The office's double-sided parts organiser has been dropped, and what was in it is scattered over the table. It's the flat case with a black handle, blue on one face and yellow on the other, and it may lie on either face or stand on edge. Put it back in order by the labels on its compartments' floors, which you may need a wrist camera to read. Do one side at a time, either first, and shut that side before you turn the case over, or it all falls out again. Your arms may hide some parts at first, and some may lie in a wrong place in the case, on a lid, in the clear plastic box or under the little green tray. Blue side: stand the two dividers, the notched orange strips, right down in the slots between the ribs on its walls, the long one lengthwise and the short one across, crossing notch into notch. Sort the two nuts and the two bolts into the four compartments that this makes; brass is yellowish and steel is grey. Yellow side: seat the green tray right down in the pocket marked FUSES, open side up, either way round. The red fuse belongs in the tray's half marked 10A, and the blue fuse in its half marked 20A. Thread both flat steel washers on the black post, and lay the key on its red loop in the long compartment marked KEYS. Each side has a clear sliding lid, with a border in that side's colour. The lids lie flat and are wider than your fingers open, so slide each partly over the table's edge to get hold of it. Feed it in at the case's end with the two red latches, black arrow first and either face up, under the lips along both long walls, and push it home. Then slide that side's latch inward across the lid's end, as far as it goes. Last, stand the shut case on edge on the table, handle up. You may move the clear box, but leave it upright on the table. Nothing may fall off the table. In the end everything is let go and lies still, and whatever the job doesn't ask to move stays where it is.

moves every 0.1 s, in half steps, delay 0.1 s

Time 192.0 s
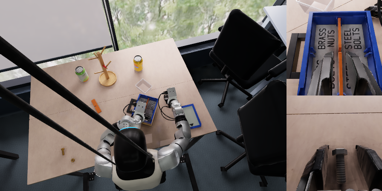C562 R535763384482557580598500522037e545724305 L495739349524562575595501469016e447728304

R496504498 L502496500
R496504498
R498504498
R498504498
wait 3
R500502500498500500463
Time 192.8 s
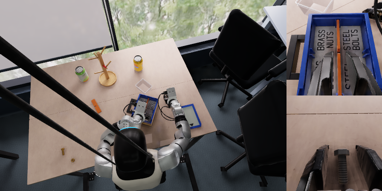C562 R534763384482557580597500522038e545724305 L495739349525561575595500469016e448728304

R500502498498500500463
R502502498498500500476
R502502498498500500483
R502502498498500500483
